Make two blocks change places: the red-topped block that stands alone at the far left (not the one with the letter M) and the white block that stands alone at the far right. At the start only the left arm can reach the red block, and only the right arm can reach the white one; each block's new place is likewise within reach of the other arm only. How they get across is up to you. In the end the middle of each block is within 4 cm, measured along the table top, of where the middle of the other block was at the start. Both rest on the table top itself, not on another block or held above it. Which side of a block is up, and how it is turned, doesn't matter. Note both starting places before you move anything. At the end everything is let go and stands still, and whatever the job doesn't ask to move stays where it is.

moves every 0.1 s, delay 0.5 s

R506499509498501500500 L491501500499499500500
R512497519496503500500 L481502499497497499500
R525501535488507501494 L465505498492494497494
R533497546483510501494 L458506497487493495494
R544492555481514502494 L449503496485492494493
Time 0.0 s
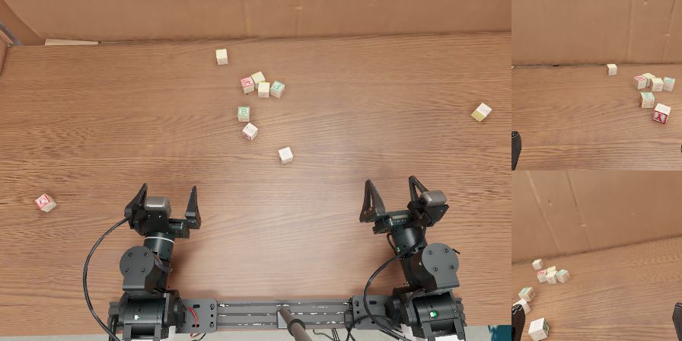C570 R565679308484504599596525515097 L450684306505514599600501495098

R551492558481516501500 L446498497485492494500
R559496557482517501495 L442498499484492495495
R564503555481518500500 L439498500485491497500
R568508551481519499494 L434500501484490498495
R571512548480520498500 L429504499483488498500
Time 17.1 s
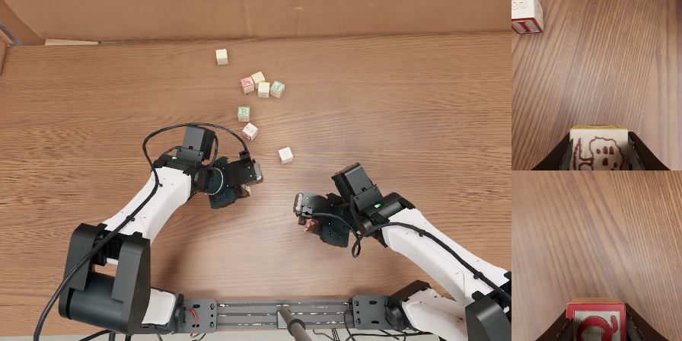C570 R532711297449586510528506596029 L481709313552584515532498405029

R562484548507512502490 L431489499505480500490
R563486548506513501490 L430488501506480500490
R565487547506514501490 L430488503506481500490
R566490547505514501490 L427489506506480501490
R567491546504515501490 L426491506506480501490
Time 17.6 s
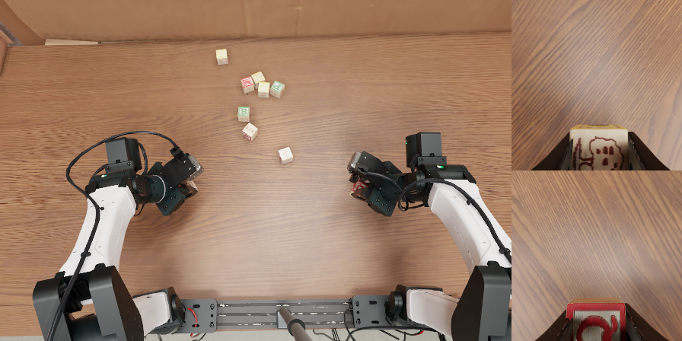C570 R560706315453585525552504585029 L449706312541585532566496425029

R567493546504516501490 L425493505505480501490
R568495546503517501490 L424494506505479502490
R569497545503519501490 L423496506505478502490
R570500545502520501490 L422498504504477502490
R571503544501521501490 L422503502503476501490
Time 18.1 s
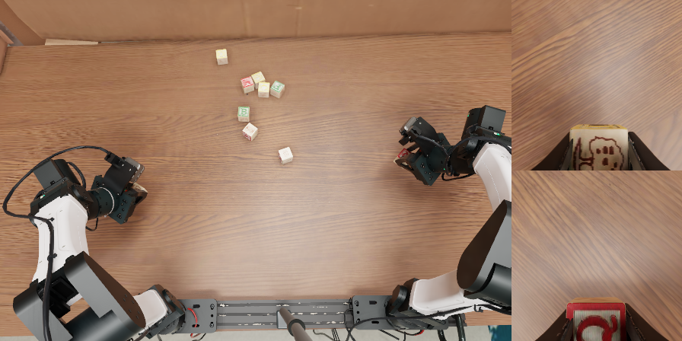C570 R588705334461584538571501570029 L420706309528585544588496452029

R573506544501521500490 L421506501503475501490
R571510541501521500490 L426511499502475501490
R568514537501521501490 L431514498501476500490
R559518531500518501490 L442518498500480500490
R551521526500515501490 L449520498500484500490
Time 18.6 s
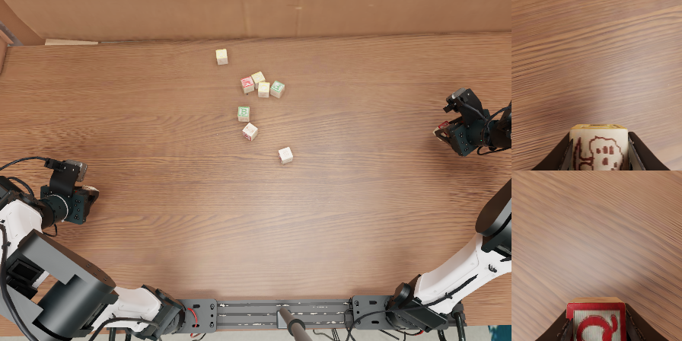C570 R618708355472583549587500550029 L387709309509584554599499484029

R538523518500510501490 L462520498500490501490
R529523512500507501490 L470520499501494501490
R520517506500504500490 L478513500501496502490
R515510504 L483508500501498502490
R512501503 L485501501501498503490
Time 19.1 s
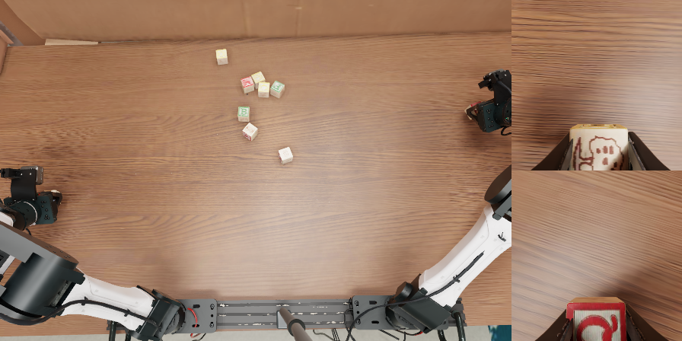C570 R640716368483583554595500531029 L367718309497584554600498508029

R511500502 L487501500
R510500501 L489501499
R510500501 L490501499
R509500501501501500521 L490501498500499501522
R509500500501501500521 L491501498500499501522
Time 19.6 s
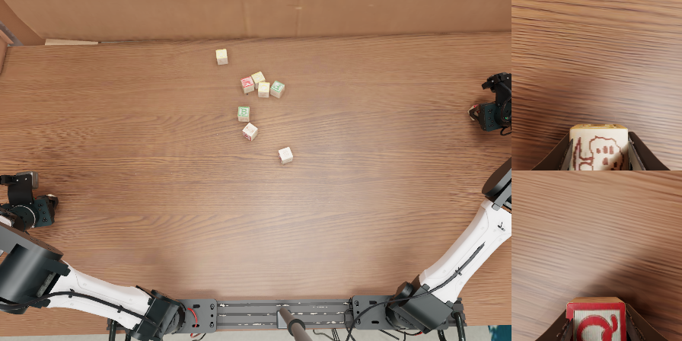C570 R645725371485583553597501526029 L362725309495584554599498513029

R507500499501501500518 L493501498500499501518
R504499499 L496497500
R502499500 L498497501
L498497501
R500492499501500500521 L499489500501500501520
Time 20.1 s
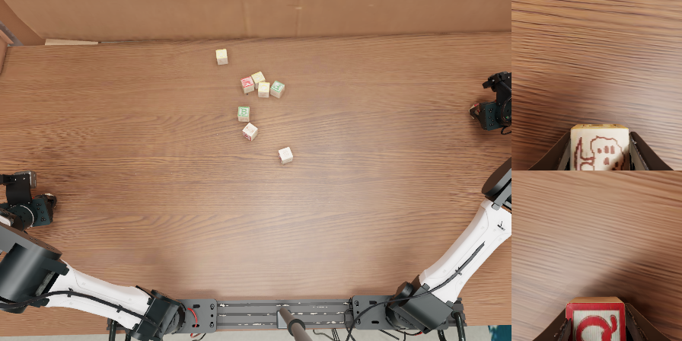C570 R647725372485583554597501526049 L360726308494584554599499514050

R500484497500500500521 L499482498501500501520
R502472489500500500510 L501470489501500501510
R506459481 L502458482
R509452478503500498500 L499451480503501504500
R510447478505499496500 L499452482504503506500
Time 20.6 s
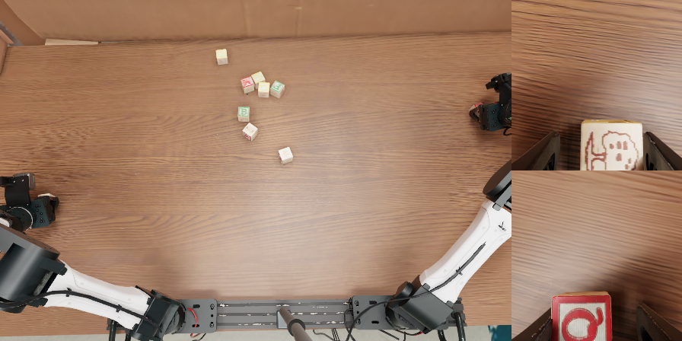C570 R647725371485583554597501525064 L359726308493584554599499514065

R504452483505498496500 L500463488504504505500
R498461488504496497500 L503471493504504505500
R493473493503496498500 L502477499504504504500
R492480496502496499500 L503480502504503504500
R493480497503497499500 L503483504504503503500
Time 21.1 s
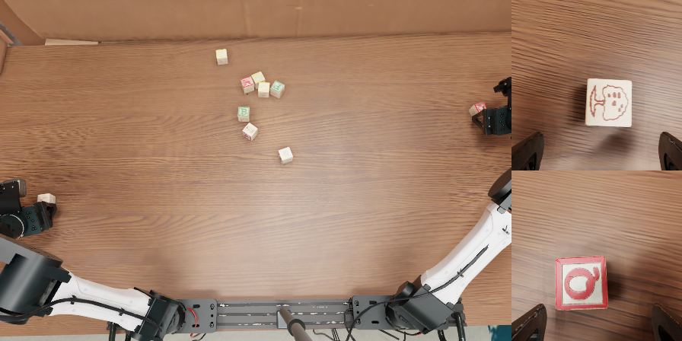C570 R651718364486584553598503521069 L360716299494585552598496518070

R495479498503497498500 L503483504504503503500
R495479499503497498500 L503483504504503503500
R495479499503497498500 L503483504504503503500
R496480499503498498500 L503486503503502502500
R497485500503499499500 L503493502
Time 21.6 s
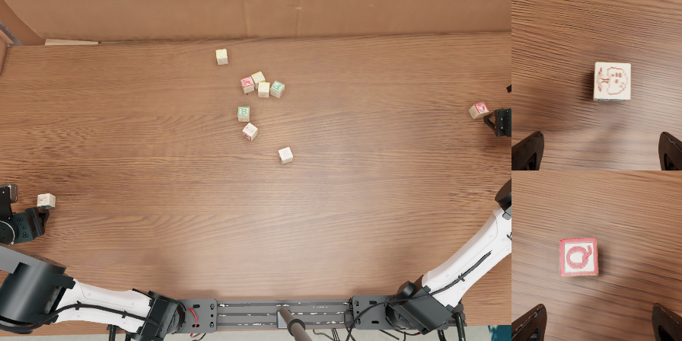C570 R651715362486584552597503522069 L360714297494585552599497517070

R498493500 L502499501
L502502500
R500504500 L501502500
R500503500 L501502500
R501503500 L501502500
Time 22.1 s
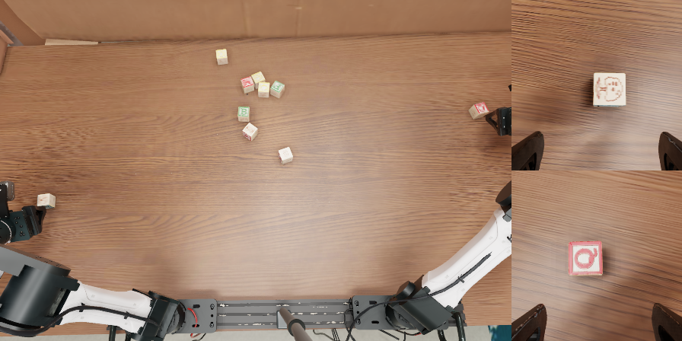C570 R650709361486583555597500524069 L360710298492583555599500514070

R500503500
R501502500
R500502500
R500502500
R500502500
R500502500
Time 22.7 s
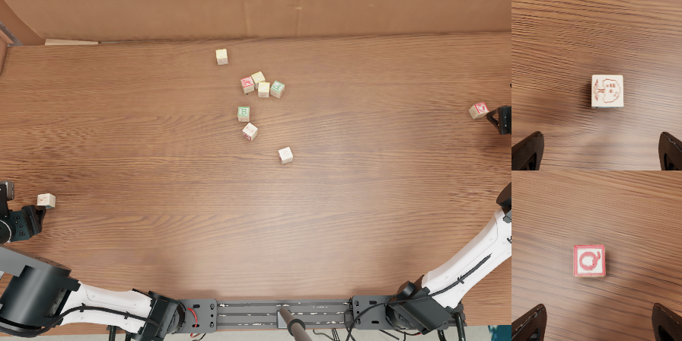C570 R650709361486582555597500525069 L360710298492583555599500514070

R500502500
R500502500
R500502500
hold
R500502500
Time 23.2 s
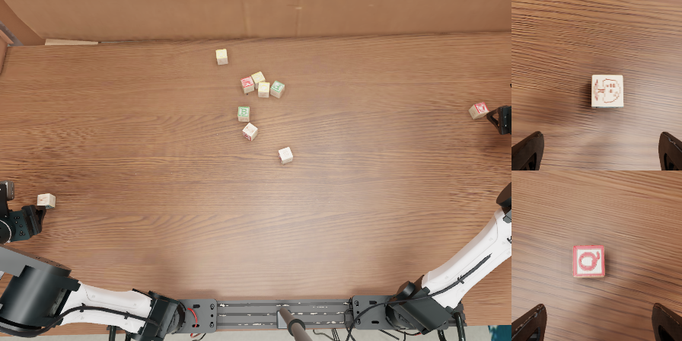C570 R650709361486582555597500525069 L360710298492583555599500514070

hold
hold
hold
hold
hold
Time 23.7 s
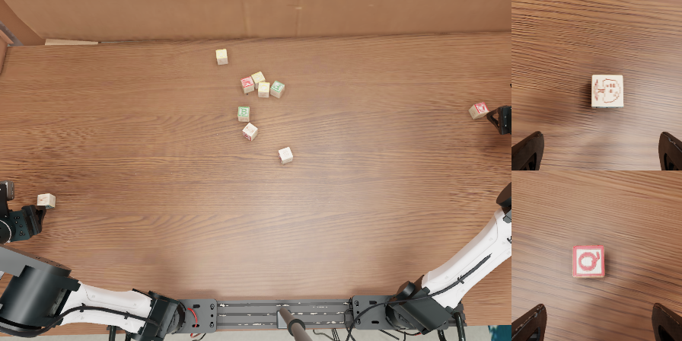C570 R650709361486582555597500525069 L360710298492583555599500514070

done
